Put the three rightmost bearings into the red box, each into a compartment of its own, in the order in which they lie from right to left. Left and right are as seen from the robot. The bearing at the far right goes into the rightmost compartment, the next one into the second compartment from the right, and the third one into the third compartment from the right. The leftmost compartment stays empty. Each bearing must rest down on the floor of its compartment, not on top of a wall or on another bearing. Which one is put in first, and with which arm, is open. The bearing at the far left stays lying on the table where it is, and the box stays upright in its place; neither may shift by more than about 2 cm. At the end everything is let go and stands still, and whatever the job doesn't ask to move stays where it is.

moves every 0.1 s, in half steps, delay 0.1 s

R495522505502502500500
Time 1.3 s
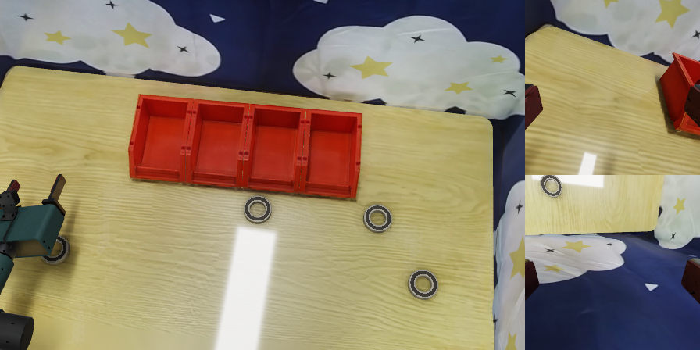C569 R600700317504595531510469594086e557607239 L403764349512535593596470499086e393759211

R491544505502504502500
R483576508509524505500
R477600513515542508500
R479598509519550510500
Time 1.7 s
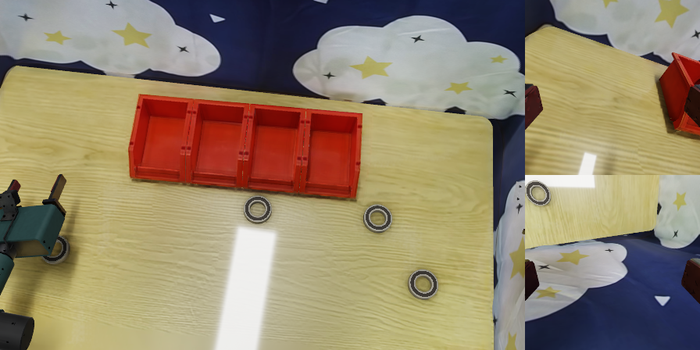C569 R597715320507592538527462588086e553610244 L403764349512535593596470499086e393759211

R477588511522554513500
R480580504520554518500
R480578500518552518500
R484564498512546517500
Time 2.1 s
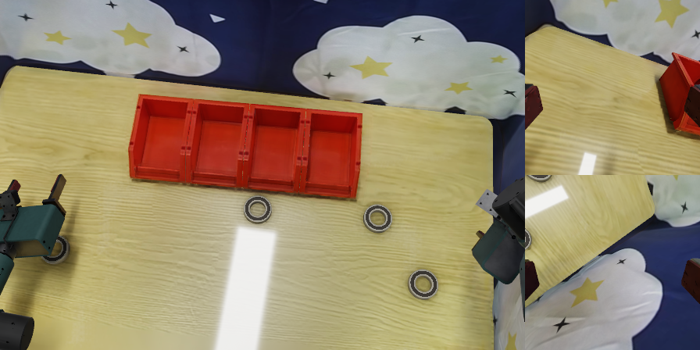C569 R592734322515586548564454562086e555613254 L403764349512535593595470499086e393759211

R483552496508540517500
R481554494509548521500
R477562491507556527500
R478562489505558526500
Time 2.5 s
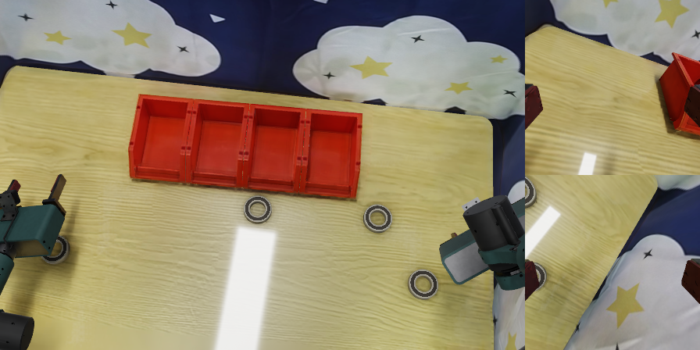C569 R589746321520586547588463530086e572614267 L403764349512535593595470499086e393759211

R478562485501562526500
R479556478501566526500
R479552474501566526500
R478548470499566526500
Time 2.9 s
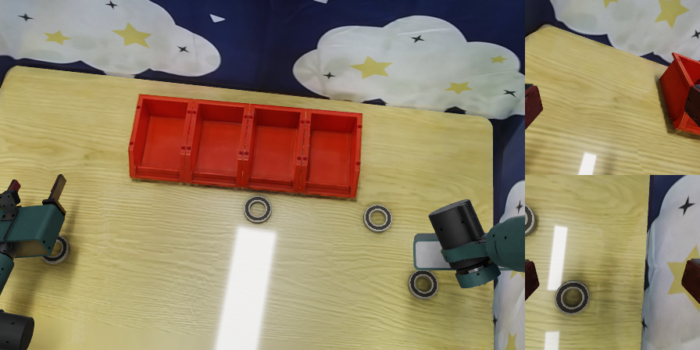C569 R584759317524589538597482481086e576622279 L403764349512535593595470499086e393759211

R480544466499568524500
R479548464497566523500
R479554462497566523500
R484564470496552517500
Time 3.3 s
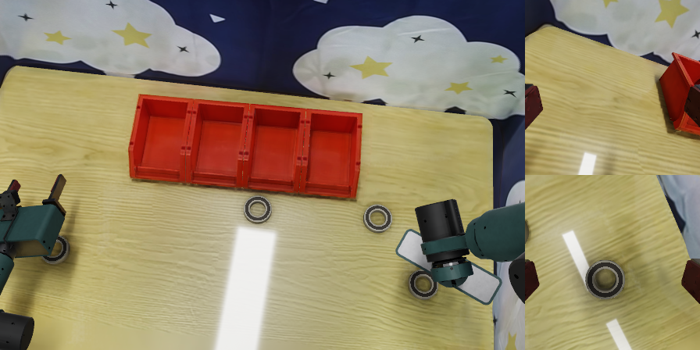C569 R579769309524594524576497435086e575631286 L403764349512535593595470499086e393759211

R487574475496536513500
R494558487497520506500
R501538496
R502518500e484514504
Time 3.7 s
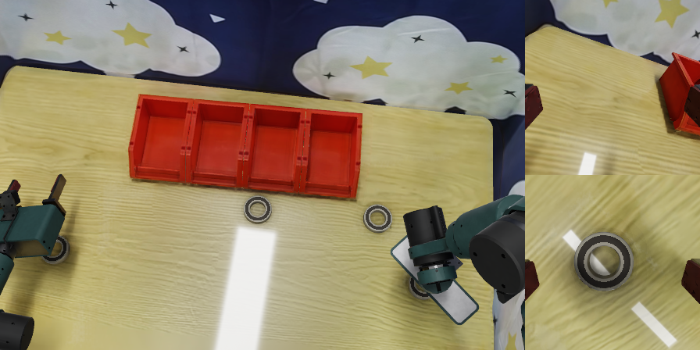C569 R578782306523596518564499423086e572640292 L403764349512535593595470499086e393759211

hold
hold
hold
hold
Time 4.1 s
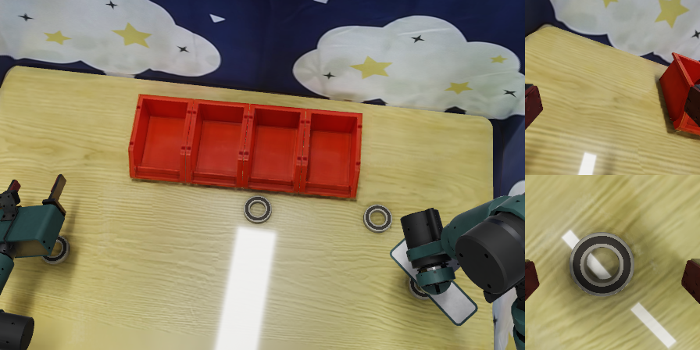C569 R578783306523596518564499423086e570643293 L403764349512535593595470499086e393759211

R495520505502500502491
R489544509502500502491
R495546507500500502491
R500538504498500502493
R502524502498500500493
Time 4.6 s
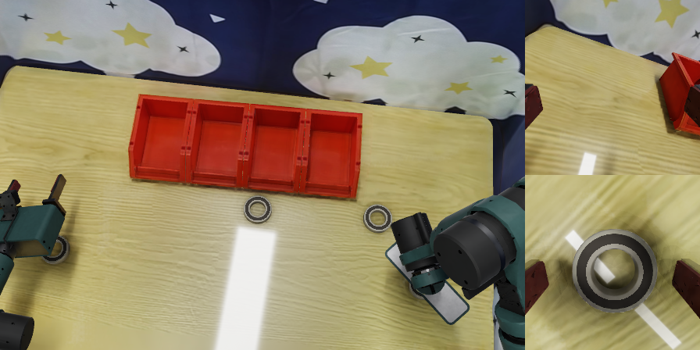C569 R577791308521596518563501423072e567648295 L403764349512535593595470499086e393759211

R500512500500500500495e492512503
R500504500500500500473
R500502500500500500474
R500500500500500500488
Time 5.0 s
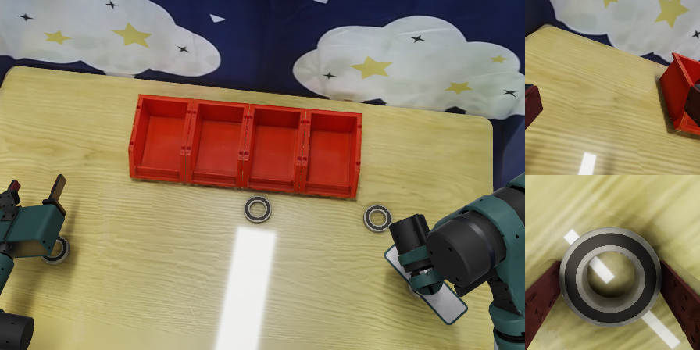C569 R577793308522596518563501423055e566651295 L403764349512535593595470499086e393759211

R500500500500500500489
R500500500500500500489
hold
R495480507
R488460516
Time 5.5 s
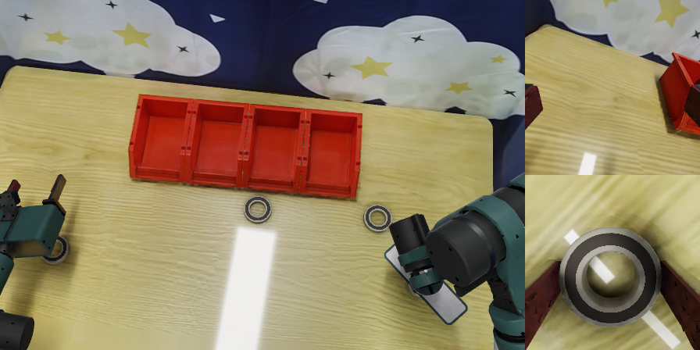C569 R576792308522596518564500423055e567648294 L403764349512535593595470499086e393759211

R469432540506490497490
R451410560511478495490
R435420581517464492490
R425438594523452489490
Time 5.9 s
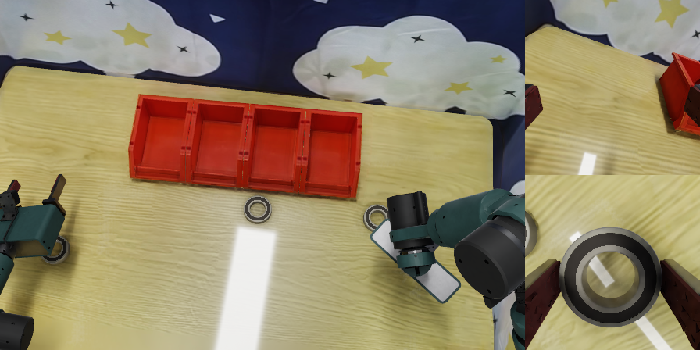C569 R567776321521593529575503434055e566640290 L403764349512535593595470499086e393759211

R419456599525448487490e432492470
R418470601525448487490e433508476
R416482601523448487490
R414490603523448487490
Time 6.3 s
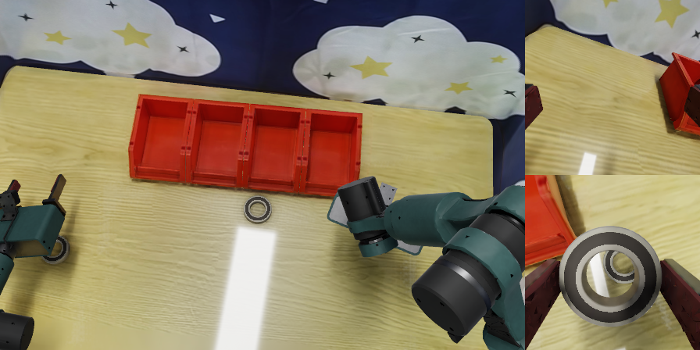C569 R548768342513584552596503471055e556640286 L403764349512535593595470499086e393759211

R424496590515462492490
R435500575509478495490
R458502552506492497490e493530511
R475504529
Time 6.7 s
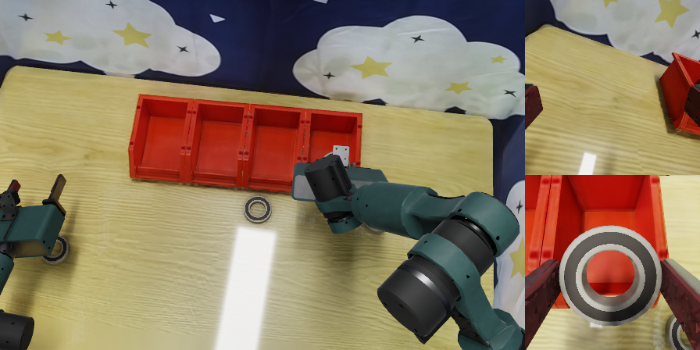C569 R534768359505579561600501491055e551646287 L403764349512535593595470499086e393759211

R490502513
R498500502
hold
hold
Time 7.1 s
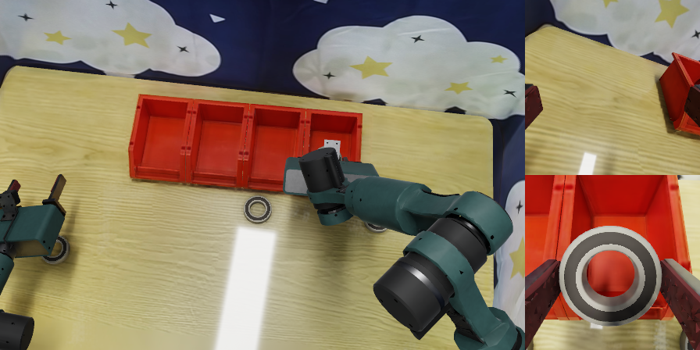C569 R532769360506579561600500491055e551649288 L403764349512535593595470499086e393759211

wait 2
R509522509
R520544516498502500490
R515572520
R503588526
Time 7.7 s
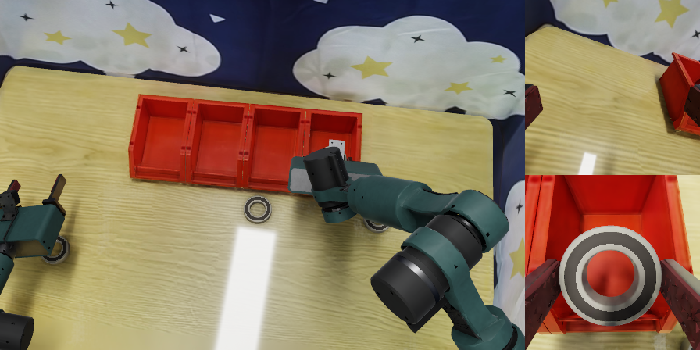C569 R536777364507579561599500489055e551656291 L403764349512535593595470499086e393759211

R502572518
R501548510
R501526506
R500514500
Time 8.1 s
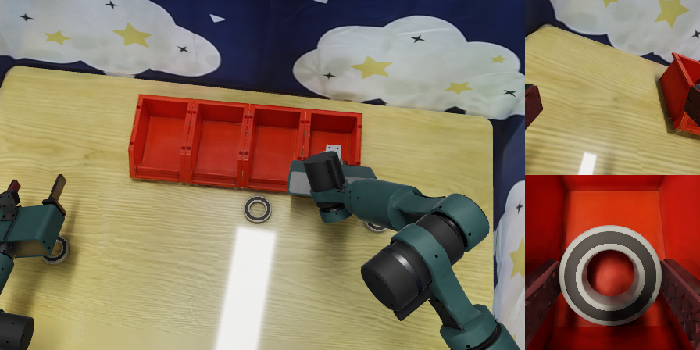C569 R535789366506580560599500490055e552667294 L403764349512535593595470499086e393759211

R500506500500500500514
hold
R500500500500500500496
R500500500500500500490e491498495
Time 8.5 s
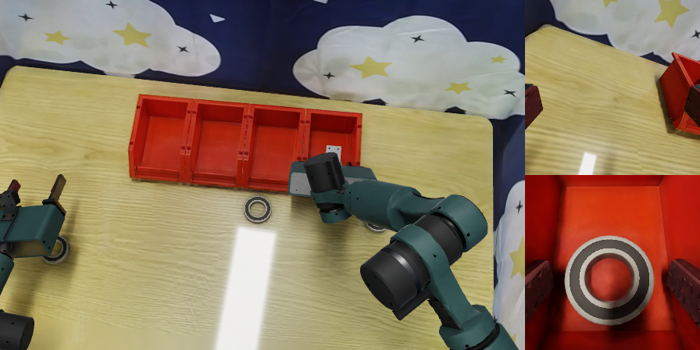C569 R535789367506579561599500490062e552668294 L403764349512535593595470499086e393759211

hold
hold
hold
hold
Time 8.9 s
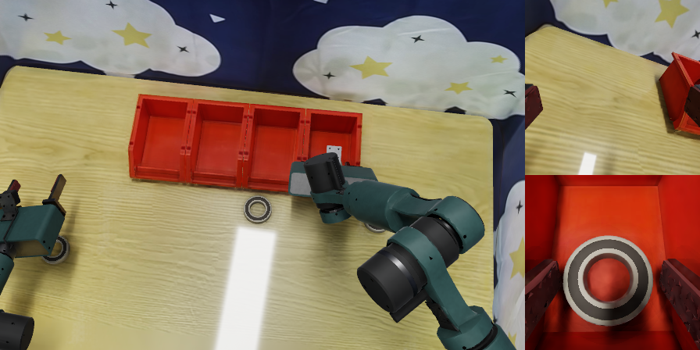C569 R536789367507579561599500490058e550666293 L403764349512535593595470499086e393759211

R498476486
R496452470
R495430458
R496414450
R511412440502500500511
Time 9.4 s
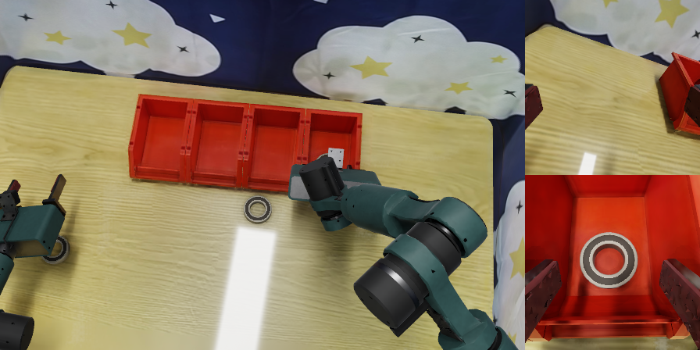C569 R535775358507579561599500489058e547653287 L403764349512535593595470499086e393759211

R527418426502502500511
R554468433500502500520e507446475
R577518442500502500516e534488516
R575550451500502498505
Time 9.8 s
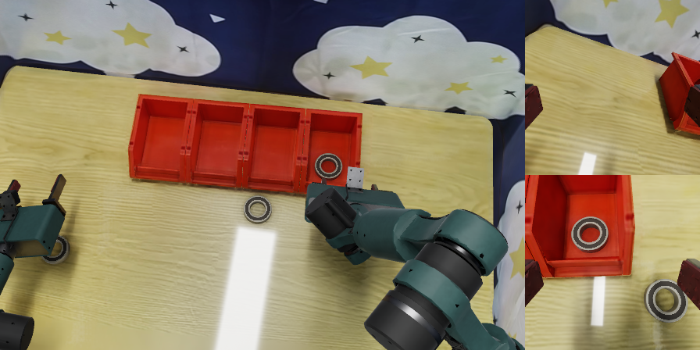C569 R546768344508579561599501486085e548642283 L403764349512535593595470499086e393759211

R563566458
R545554472e561546557
R528538482e564538548
R513522490
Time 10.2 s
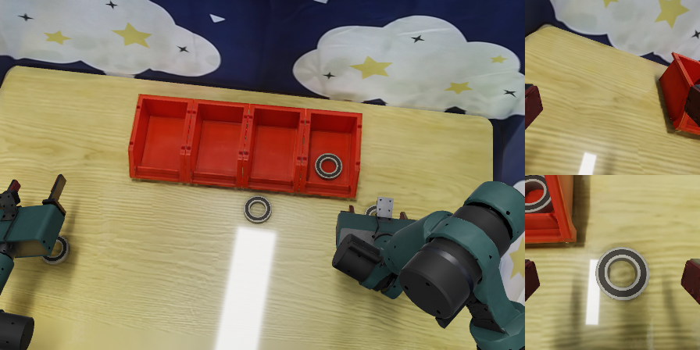C569 R556779338508578561599501486085e557648291 L403764349512535593595470499086e393759211

R504506498
hold
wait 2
R505516505
R509530509
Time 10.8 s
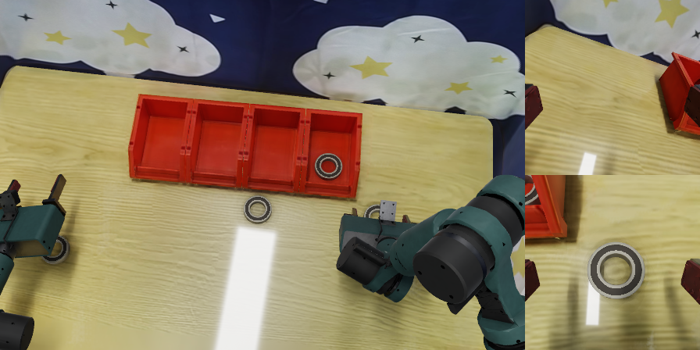C569 R557781338508579561599501486085e562653295 L403764349512535593595470499086e393759211

R509542511500502498490e540548531
R508550515500502498490e547556535
R505542511498502500492
R503528506498500500495
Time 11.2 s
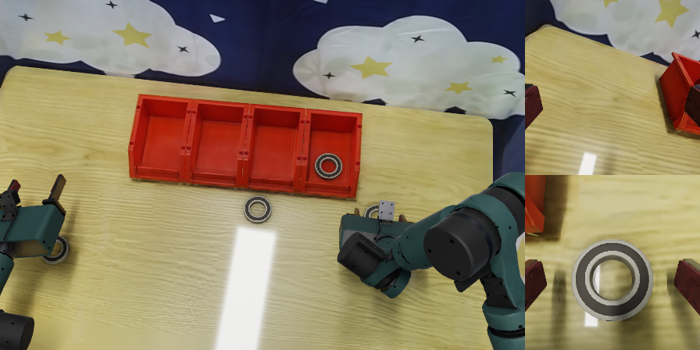C569 R558790340509579560599500485074e567661299 L403764349512535593595470499086e393759211

R502518502500500500494
R500510502500500500495e521516509
R500506500500500500473e523510509
R500502500500502502475
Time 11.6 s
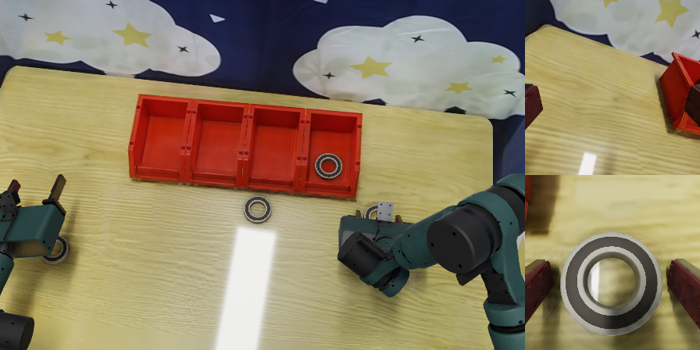C569 R558792340509579560599499486054e569664300 L403764349512535593595470499086e393759211

R506500503500502500488e513504504
R502498500500500500489
R500500498500500500489
hold
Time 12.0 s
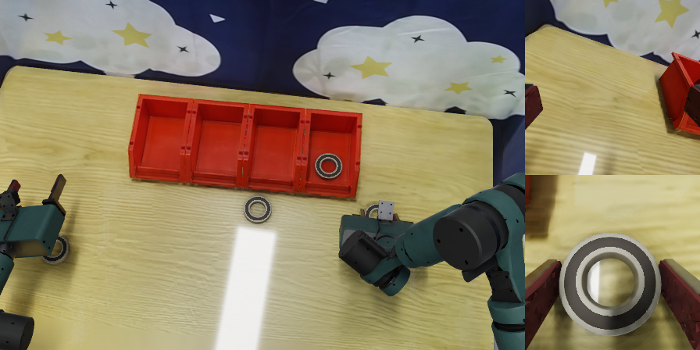C569 R558792341509579561599500485055e570664301 L403764349512535593595470499086e393759211

hold
hold
R501476496
R501450494
R489416495
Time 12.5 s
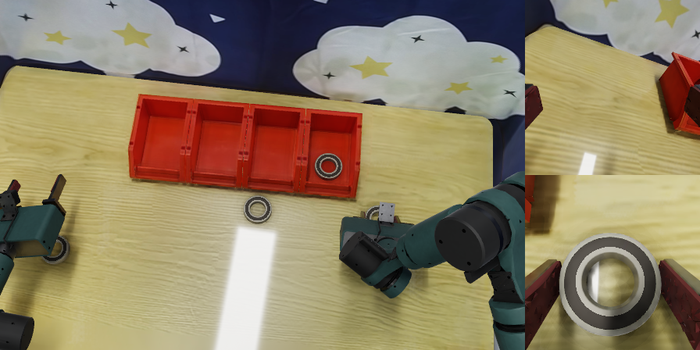C569 R559788339509579560599500485055e569658299 L403764349512535593595470499086e393759211

R479390496
R444406523502498500490
R411434543
R394468557502498502490
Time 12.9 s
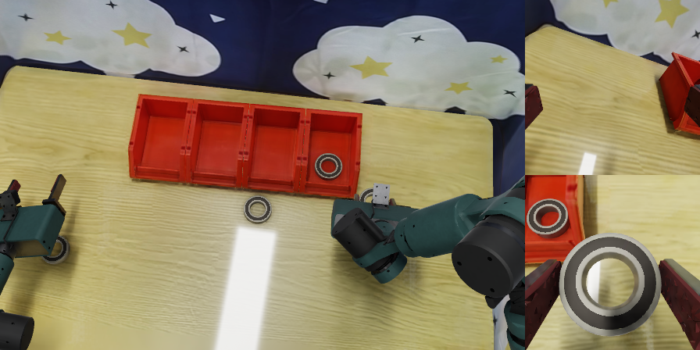C569 R547769343509579560599499486055e565646293 L403764349512535593595470499086e393759211

R391496562500498502490
R387506562
R389508564500498502490
R406510554
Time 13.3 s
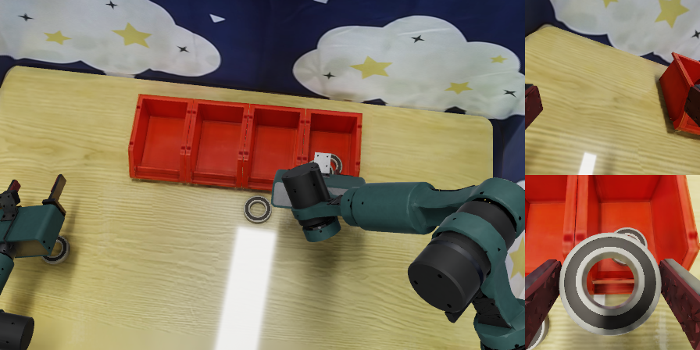C569 R522768357507579561599500489055e556652292 L403764349512535593595470499086e393759211

R417508545e466560504
R445506527e472542499
R466506516
R485500510
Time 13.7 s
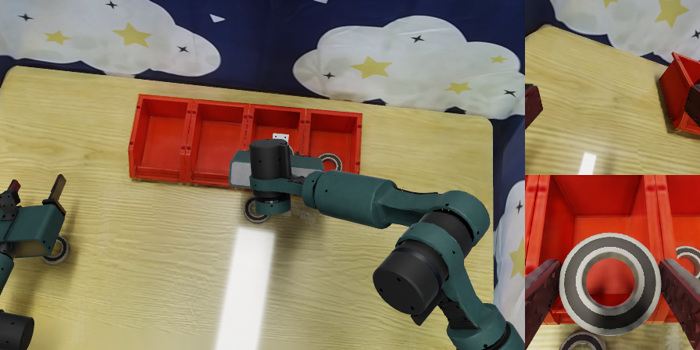C569 R509770364506579561599501489055e551662293 L403764349512535593595470499086e393759211

hold
hold
hold
hold
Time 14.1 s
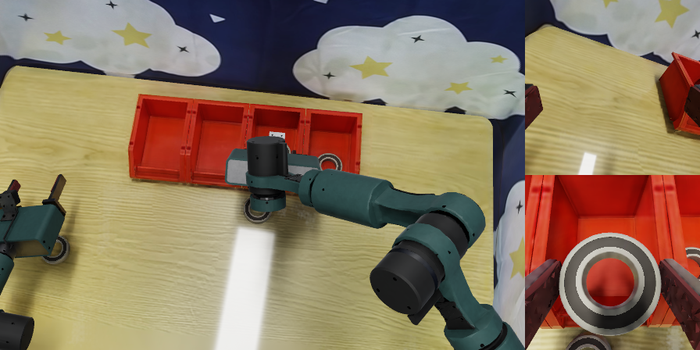C569 R509770364506579561599500489055e550666294 L403764349512535593595470499086e393759211

hold
R493522507
R487544512
R494566517
R501582522
R502566516
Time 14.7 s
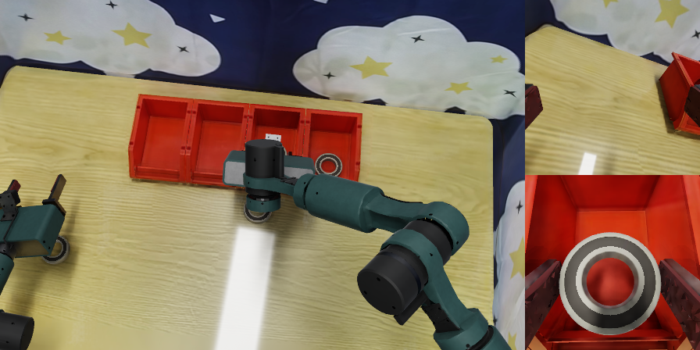C569 R508782369507579561599500489055e549675294 L403764349512535593595470499086e393759211

R503546506e489542493
R499524504e487520492
R500512500
R500506500502498500514
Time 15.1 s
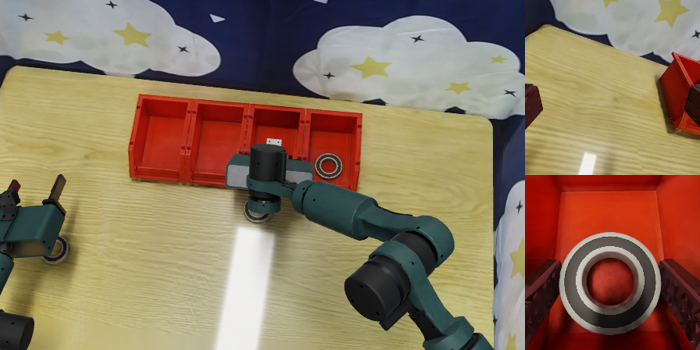C569 R508789369507579560599500488055e548684294 L403764349512535593595470499086e393759211

hold
R498498502500500500496
R500500500500500500490
hold
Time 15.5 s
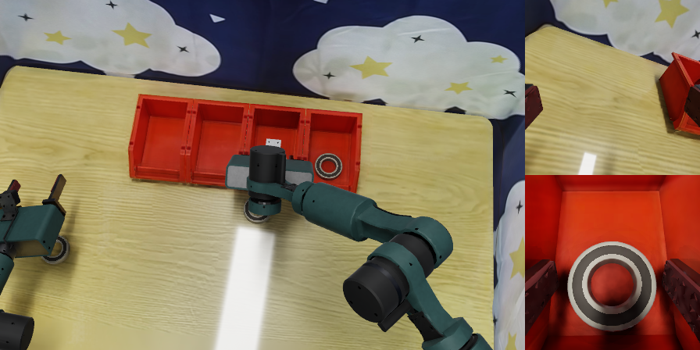C569 R508789370506579561599500489059e547684294 L403764349512535593595470499086e393759211

hold
hold
hold
R499474494 L524502499
R499448490 L546504498498502502500
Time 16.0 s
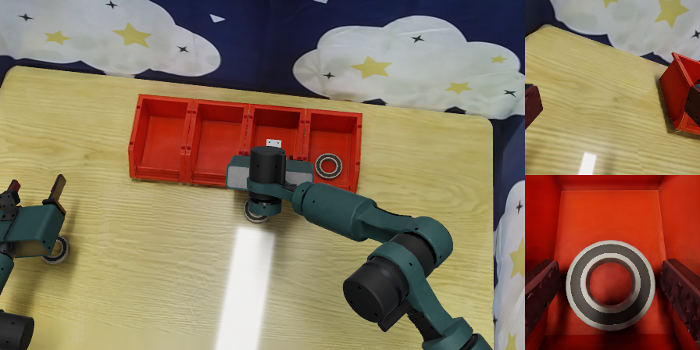C569 R508787369507579561599500490058e547680293 L404764349512535593596471498086e396759211

R499418490 L582506496493510507500
R498400484 L610508494487518512500
R526400479500496500505 L624510495482526516500
R554398479500492500505 L626510495476532521500
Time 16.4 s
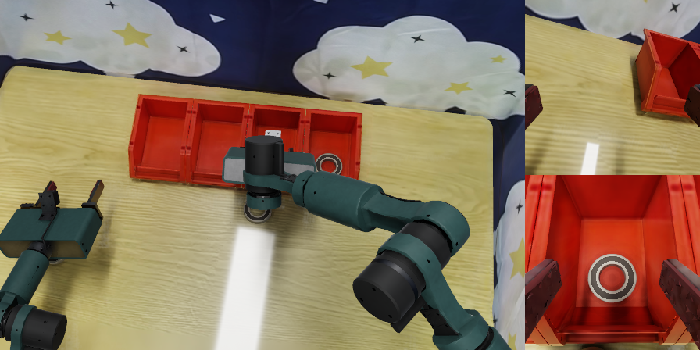C569 R509769365505579561600500491061e551661292 L426767347520546587597479488086e406761218

R593422483500486500524 L624506495476534521500
R617446486500480500523 L624502495476534521500
R629458484500478500509 L624502493477534523500
R629466484500478502500e567424474 L626502493479534523500
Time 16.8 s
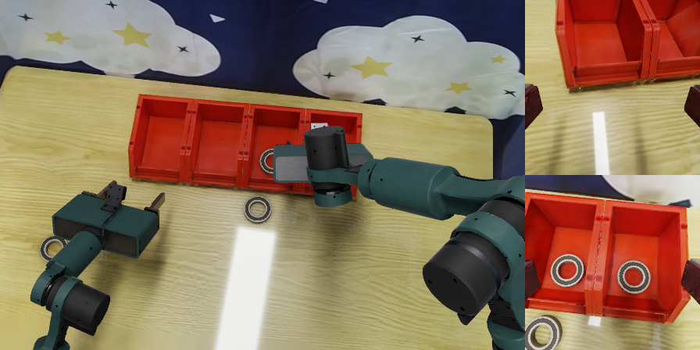C569 R533755362497579561600500505085e564640289 L453769345530566569594492466086e415763237

R615472488500482500500e557444475 L626502489479534523500
R599474488500486498500 L624500489477534523500
R571482489500492500500 L622506489478530521500
R546488494 L622510489482528518500
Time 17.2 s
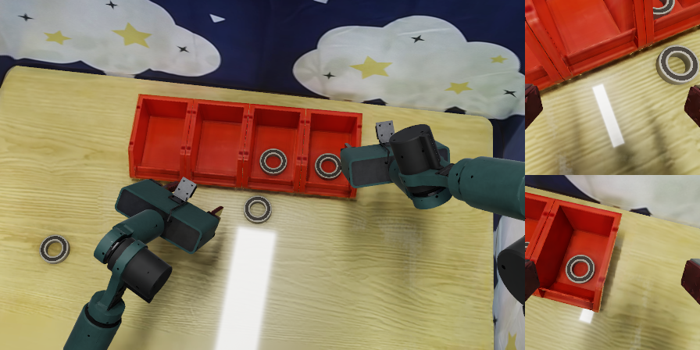C569 R555750359491579561599499515085e577629285 L480772342532582548583500445086e429759255

R520496498 L600524496487520512500
R504500500 L579534502495510505500
L543536503
L517532506
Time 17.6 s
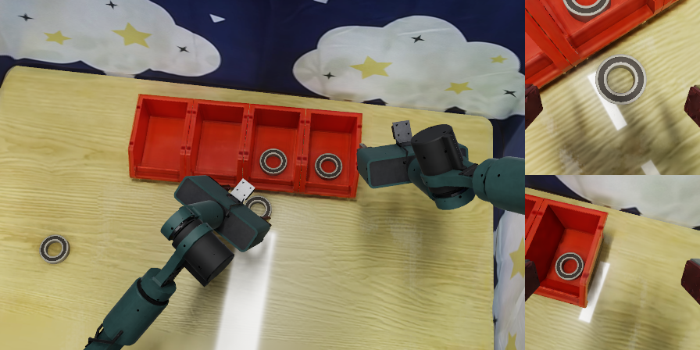C569 R557749359490579561599500516085e582628285 L497778341532587539577501436086e437754262

L506518503
L502504500
hold
hold
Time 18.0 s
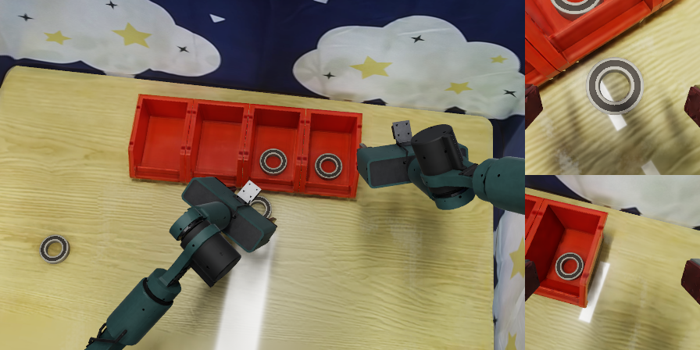C569 R557749359490579561599500516085e582628285 L498781342531587539577501436086e437754262

L507526507500498500493
L516554516498498500493
L514554514498500500490
L509546509500500500492
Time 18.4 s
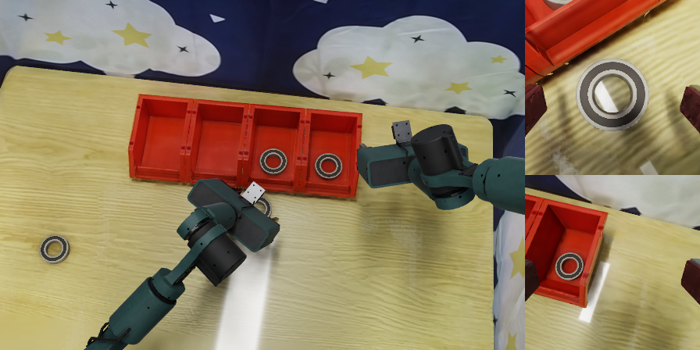C569 R557749359490579561599500516085e582628285 L501789344531587539578500437076e436754262

L503528506500500500492
L500512502500500500494
L500506500500500500472
L500502500500500500474
